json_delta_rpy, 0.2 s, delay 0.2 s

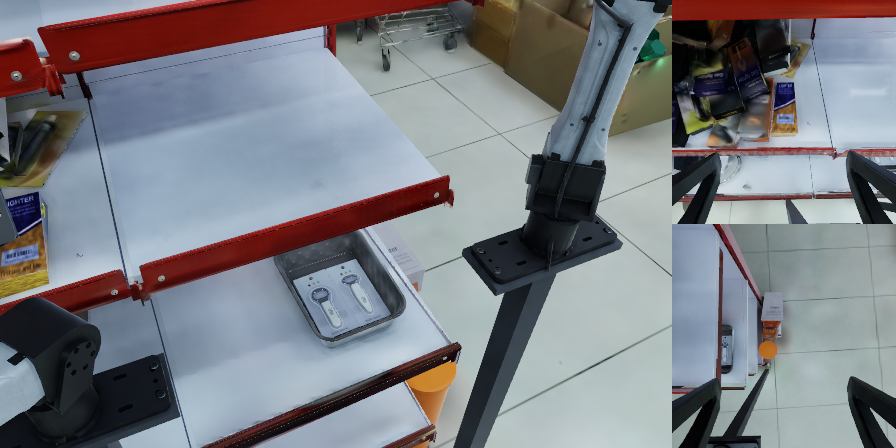R 276 -481 647, 46 0 -89, 0 -100 0, 98. L 106 353 566, 83 0 -55, 1 -100 1, 98. Camera -377 169 915, 66 -29 -70, -40 -92 0

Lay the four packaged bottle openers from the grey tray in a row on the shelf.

{"left": {"position": {"x": 0.7, "y": -11.0, "z": 12.8}, "rotation": {"roll": -1.1, "pitch": -2.2, "yaw": -7.5}, "grip": 0.91}}
